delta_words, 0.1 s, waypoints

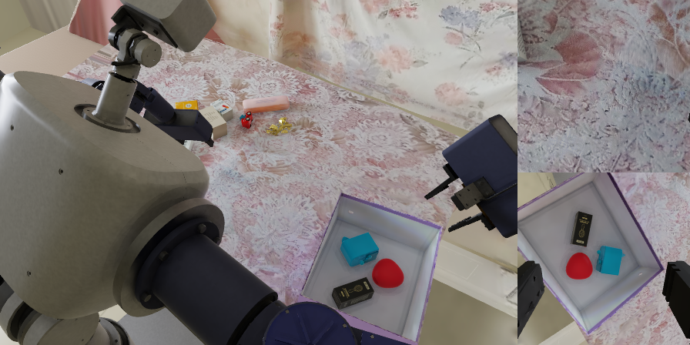R 290 552 392, -44 89 11, -49 -34 80, 53. L -178 823 813, 29 90 33, 94 -20 -28, 82. Camera 946, -1 76 65, 100 1 0

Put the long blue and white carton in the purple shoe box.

R left 1 up 1 away 1 tipaway 0 open 1 L left 40 up 10 away 50 tipaway 9 ccw 9 tipleft 7
